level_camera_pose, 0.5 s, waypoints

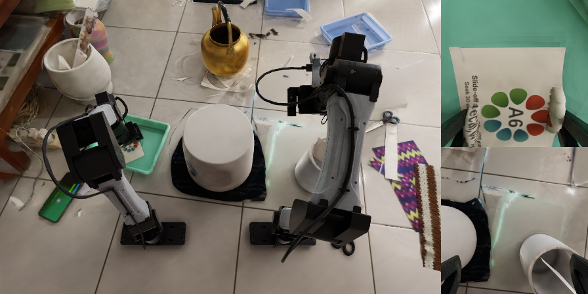R 223 559 402, 1 90 44, 100 -1 0, 98. L -358 848 449, -7 99 12, 87 0 50, 77. Camera 864, -2 89 46, 100 2 0
R556640351501590544600499500098 L410712362493599512587500550077

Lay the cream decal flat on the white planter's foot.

L424673360498598517600500508073
